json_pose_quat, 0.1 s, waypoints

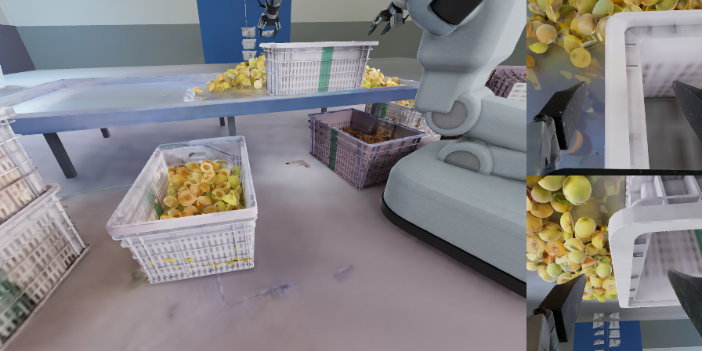R 425 -165 680, 66 -27 -70, 39 92 0, 70. L 816 213 679, 65 -28 -71, -39 -92 0, 70. Camera -316 1064 662, 70 -50 -51, -59 -81 -2
{"right": {"position": [0.425, -0.165, 0.680], "rotation": [0.378, 0.183, 0.905, -0.075], "gripper": 0.070}, "left": {"position": [0.816, 0.213, 0.679], "rotation": [0.076, 0.906, -0.187, 0.373], "gripper": 0.070}}

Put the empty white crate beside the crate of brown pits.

{"right": {"position": [0.439, -0.170, 0.662], "rotation": [0.377, 0.184, 0.905, -0.075]}, "left": {"position": [0.829, 0.216, 0.660], "rotation": [0.072, 0.905, -0.191, 0.374]}}
